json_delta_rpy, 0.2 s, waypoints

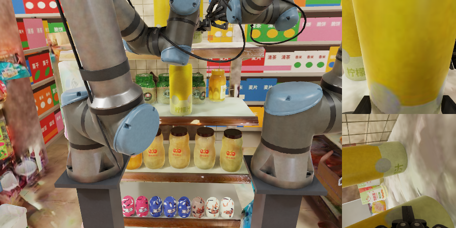R 440 -57 367, 28 86 -42, -28 -35 -90, 0. L 383 -7 341, 96 -5 -27, -5 -100 0, 88. Camera -574 -11 380, 93 8 -36, 7 -100 -2

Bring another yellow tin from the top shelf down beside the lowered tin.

{"right": {"position": {"x": -17.4, "y": -6.5, "z": 1.1}, "rotation": {"roll": 0.0, "pitch": 0.0, "yaw": -0.3}}, "left": {"position": {"x": -15.3, "y": -8.7, "z": 2.0}, "rotation": {"roll": 0.1, "pitch": -0.5, "yaw": -1.0}, "grip": 0.54}}
